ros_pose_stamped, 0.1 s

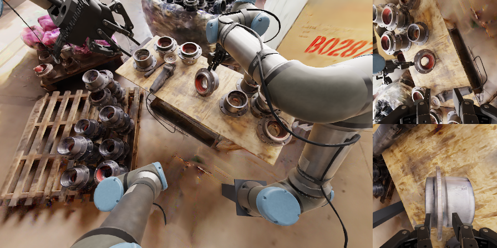R 663 -89 181, -23 31 -92, 54 -75 -38, 37. L 424 199 492, 28 -41 -87, -50 71 -50, 38. Camera 71 7 762, 38 5 -92, 6 -100 -3
right_pose: {position: {x: 0.6627, y: -0.0893, z: 0.1814}, orientation: {x: -0.934, y: -0.300, z: 0.061, w: 0.186}}
right_gripper: {position: 0.0365}
left_pose: {position: {x: 0.4236, y: 0.1992, z: 0.4919}, orientation: {x: -0.289, y: 0.922, z: -0.246, w: 0.077}}
left_gripper: {position: 0.0382}

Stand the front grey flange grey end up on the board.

right_pose: {position: {x: 0.6583, y: -0.0831, z: 0.1609}, orientation: {x: -0.933, y: -0.299, z: 0.060, w: 0.190}}
right_gripper: {position: 0.0231}
left_pose: {position: {x: 0.4236, y: 0.1993, z: 0.4919}, orientation: {x: -0.289, y: 0.922, z: -0.246, w: 0.078}}
left_gripper: {position: 0.0377}
